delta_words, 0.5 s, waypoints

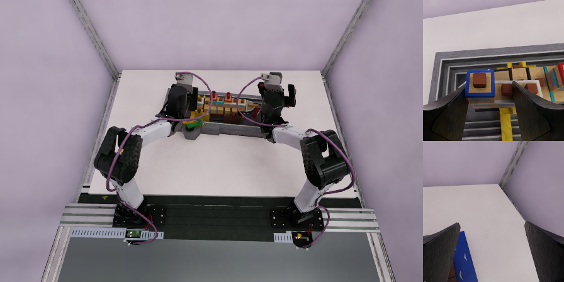R 283 721 632, 48 -3 87, 81 -36 -46, 85. L -115 780 653, 14 29 94, 98 5 -17, 54. Camera 935, -1 88 48, 100 2 0

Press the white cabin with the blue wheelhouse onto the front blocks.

R right 0 tipaway 0 open 1 L right 1 up 10 away 7 tipaway 2 ccw 1 tipright 1 close 41
